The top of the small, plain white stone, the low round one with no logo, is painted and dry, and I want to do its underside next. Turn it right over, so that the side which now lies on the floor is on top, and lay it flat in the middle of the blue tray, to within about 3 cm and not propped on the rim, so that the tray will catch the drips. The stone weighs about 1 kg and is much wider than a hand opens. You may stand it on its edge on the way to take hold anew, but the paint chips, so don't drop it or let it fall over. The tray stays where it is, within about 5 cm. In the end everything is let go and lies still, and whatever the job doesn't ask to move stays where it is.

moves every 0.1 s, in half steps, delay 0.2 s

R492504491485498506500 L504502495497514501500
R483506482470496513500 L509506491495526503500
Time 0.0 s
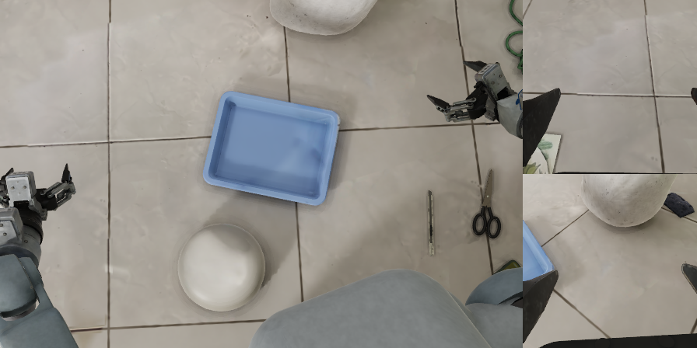C576 R589805375446558560573498568102e637736244 L394805331491558581600502509102e445760192

R470506471468496515500 L509510480494530504493
R458514456470496515500 L519514475495530503493
R466514463480496510500 L513514479495520503495
R465510467485496508500 L514516477495516503495
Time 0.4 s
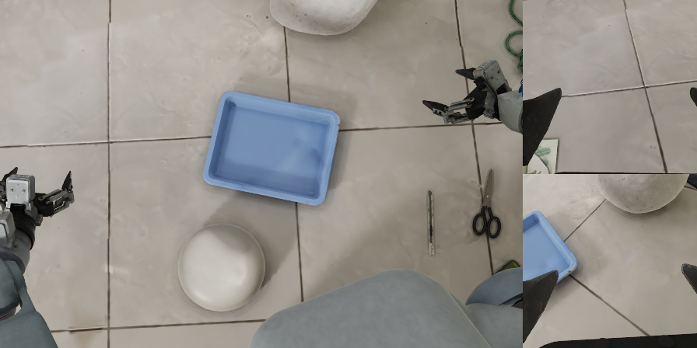C576 R583807368438564545571520568102e638735247 L397806328506560580599504489097e438756190

R457512458480498508500 L524516472496520501500
R447516449478496509500e508490503 L522520465495520503500
R446516448482496511500e509488503 L523522463495520503495
R451520446483496507500 L530524461495522503500
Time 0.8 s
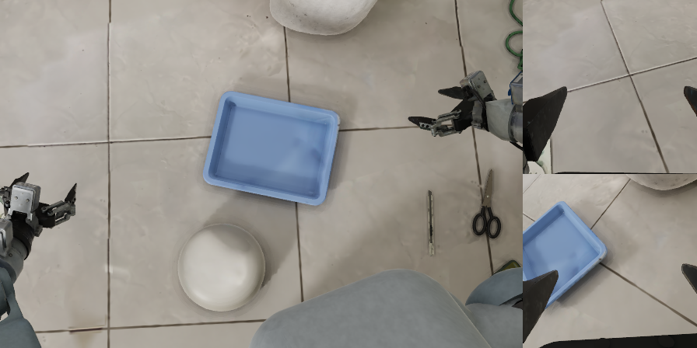C576 R575810360433566536568534565102e638735247 L400808324515562577597505476092e432753187

R450524441480496508500 L528524459495522503500
R447520442482498509500 L532526456495522503495
R447520444482498509500e508490503 L534528454495522503500
R446520446483496507500e513484511 L534528454496520501500
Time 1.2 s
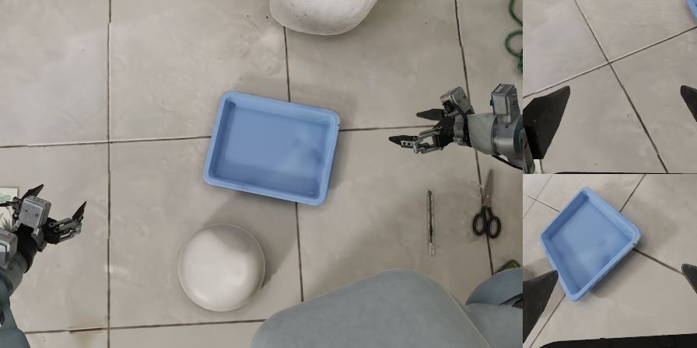C576 R566814350429566526565545561102e638734247 L407812316526564572592506461088e429749183

R453524444484494505500 L537528453496520501495
R447522442483496507500 L537528451495522503500
R446520446485498508500 L537530451495522503500
R446520448485498508500e508492515 L537530451495522503500
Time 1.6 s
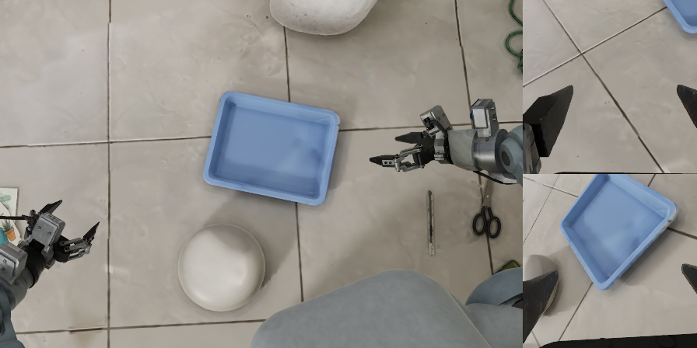C576 R556819339426565517561556556102e639733248 L414817308536567566585506447082e427746180

R447520451485498508500e511486523 L539530452493522502500
R452524448485496506500 L539530452493520502500
R448524447485496508500 L539530454495520503493
R450526448482498509500e496506518 L540532454496522501493
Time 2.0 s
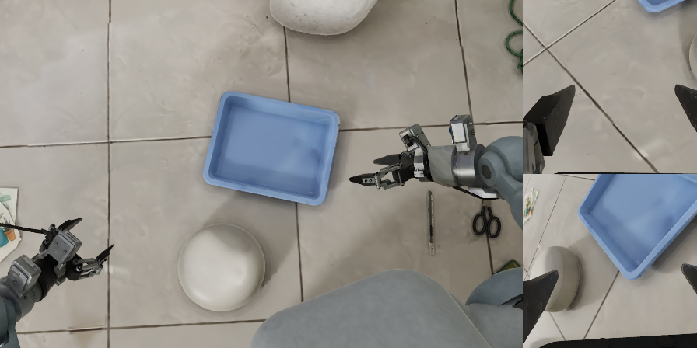C576 R545823329422562509557565551102e639734250 L421822299544569557576506435081e425744178

R449524449482498509500e499500527 L540530456496522501495
R454530449484496505500 L535530457495522503494
R451528450483496507500 L537528460495522503495
R451528452483498507500e487514521 L536530461495522503500
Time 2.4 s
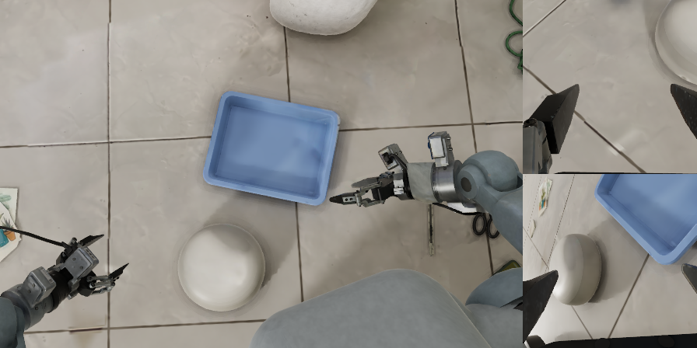C576 R535828318419558500553573543102e637736253 L429828291551571548565505424074e424743177

R450530454482498509500e488512530 L534528467495522503500
R453534451483496507500 L533526471497522503500
R453534453480498508500 L532526473497522501500
R451534456478498509500 L531526477496522501493
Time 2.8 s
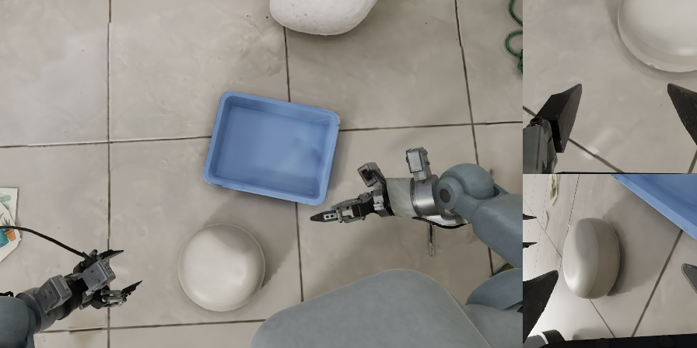C576 R526833308416553492548581534102e633740256 L437834284556574538552504415070e423742178

R457536465480498510500e472522541 L525524483495520503493
R465532472483498507500e478514547 L521520488497516501495
R477530473486496504500 L518516491498514499500
R480524483488498504500 L515514492497512501500
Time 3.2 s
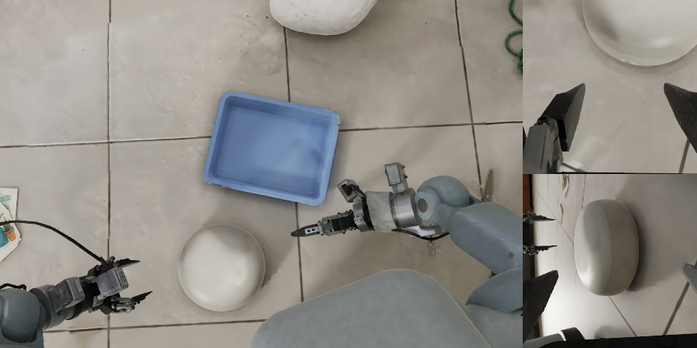C576 R517839300412545484541588523102e627745260 L442838280560575528540502408064e422743181

R483522488488498504500 L511512497499512502500e485498518
R489520494488498504500e482506540 L511510499498510499500e484496518
R491518497491498503500e487500544 L504510499497508501500
R496518494493498502500 L504506499499508502500
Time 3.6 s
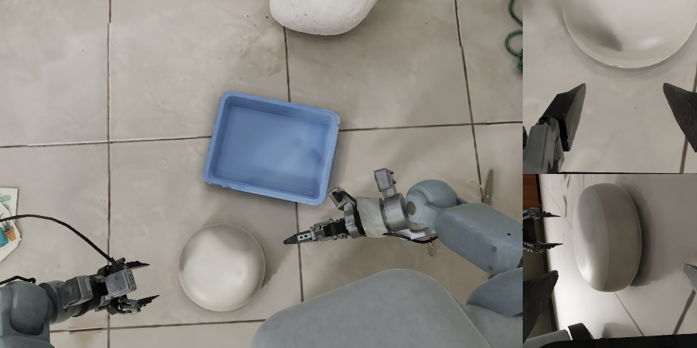C576 R512843297411540479537592515102e622748265 L445841278562576522532501405064e420744184

R494514494495500503500 L507506498499508502500
R491512495493500502500 L507506498498506499500
R491512497493498502500e485502533 L507506498498506499500
R494508500e490496537 L504506499e486492510
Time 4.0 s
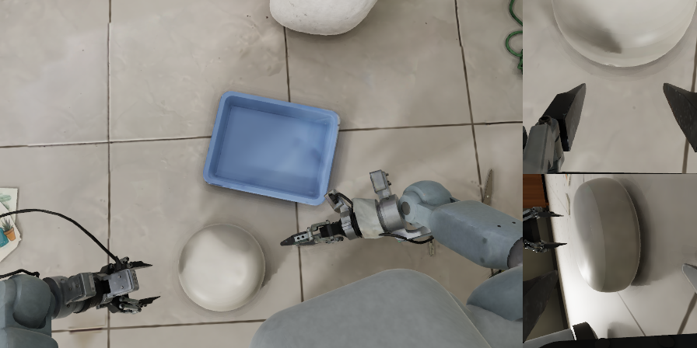C576 R511846296410537477536593511102e619749270 L446842278562576518528500404064e419744187

R503508499 Le485490506
R504504499
hold
hold
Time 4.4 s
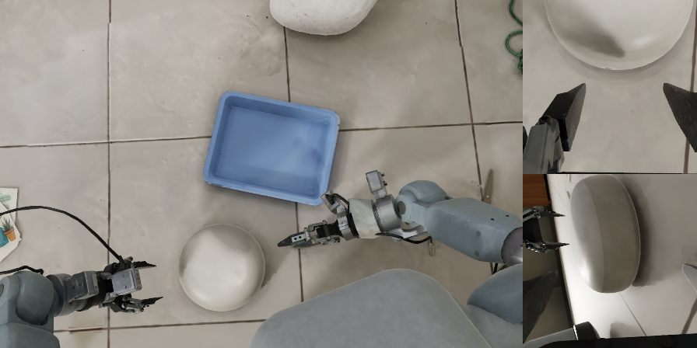C576 R510847295410536475535593509102e618749273 L447843278562576516526500403064e418743188

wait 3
R499504502
R499510502
R500514500
R499516497
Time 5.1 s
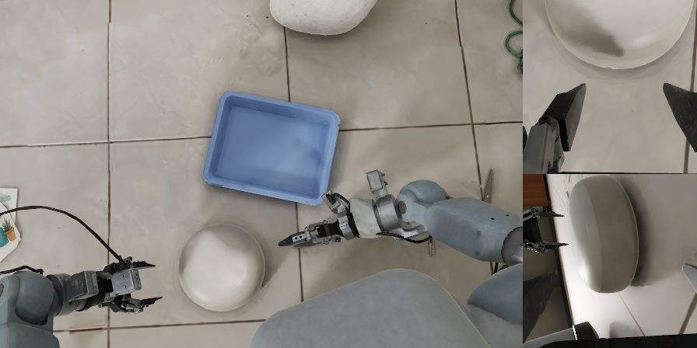C576 R511848296410537476535593510102e617749274 L447843278562576516526500403064e418743188

R499516497e489500522
R498514499e489498526
R503516497
R505520497
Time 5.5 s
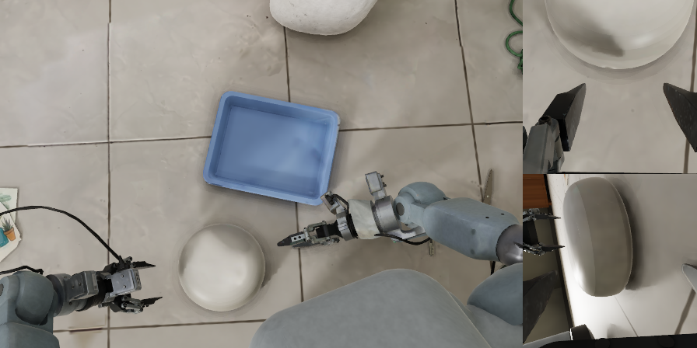C576 R510850296410536476534593509102e615750276 L447843278562577516526500403064e418743188

R500500500500500500500
R500500500
R501500498
hold
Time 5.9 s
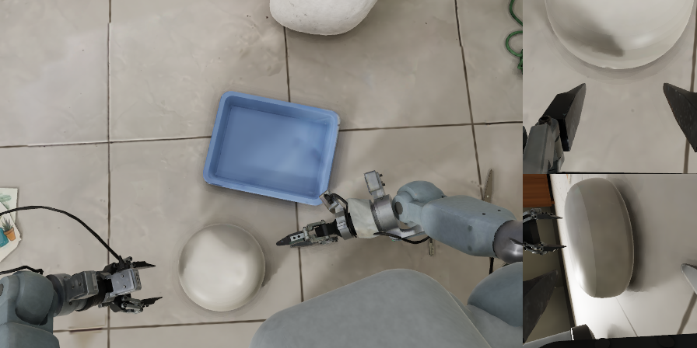C576 R510850297410535476534594510101e615750277 L447843278562577516526500403064e418743188

hold
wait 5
R482496492 L511508504
R463490484 L525518508
R444492477 L537532510
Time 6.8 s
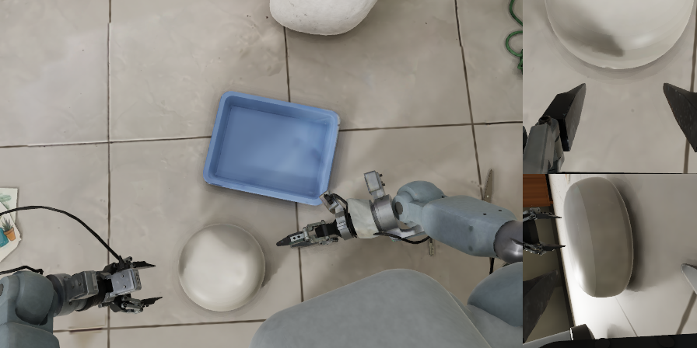C576 R509850296410535476534594509101e615750277 L447843278562577517526500403064e418743188

R434494478 L539540509
R434498482 L534540507
R442498485e475510513 L529536508
R451500490e480506516 L522526505
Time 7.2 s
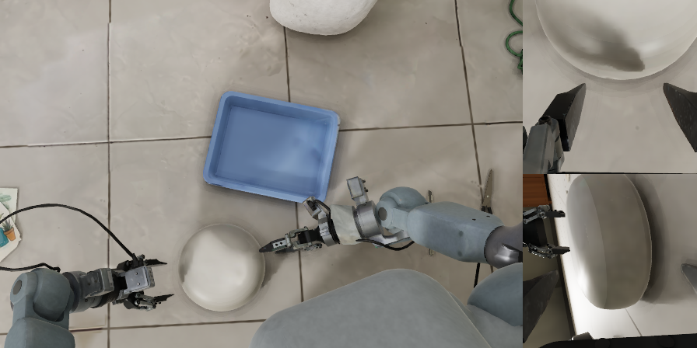C576 R498849292410536475535593509101e612752276 L453851280562577517526500403064e421747191

R455500489 L516518503
R461498491 L510512501
R468498494 L509508503
R480488497499500504500 L509506503
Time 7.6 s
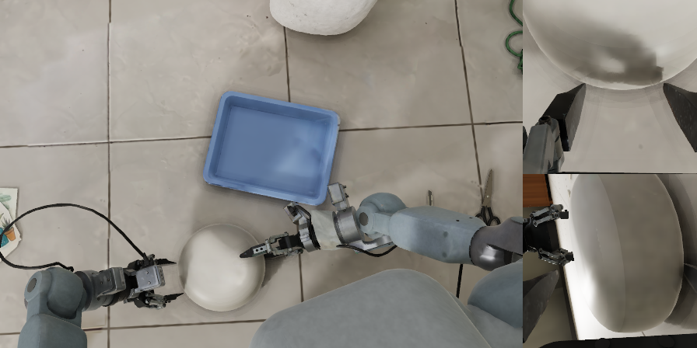C576 R489850289410535475534593509101e608754277 L456855281562577516526500404064e424749193

R485476501497500508500e498494518 L509506503
R489468503497500516500e497494522 L508508503
R491464501497500520500 L508508503
R489466501496500518500 L508506501
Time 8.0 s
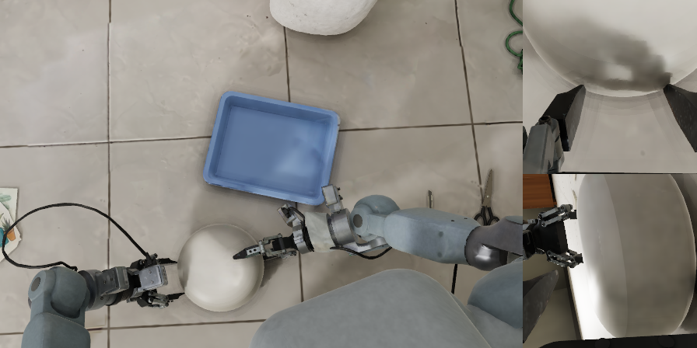C576 R488847289408531475530595507102e606754278 L457856281562577517526500404064e425750194

R485466501496500518500 L511506499
R469474498498500512500 L513506500
R457482496499500508500 L515506499
R446482492499500508500 L517504499
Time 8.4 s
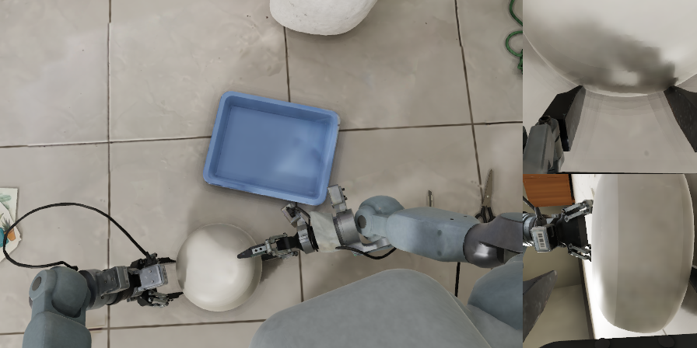C576 R488844288406524475523597505103e605754279 L457857282561577517527500404064e425750194

R439480492499500508500e466510512 L520504498
R443484494500500506500e468508515 L522504497
R449486494 L522502497
R459484497501500504487 L522500497
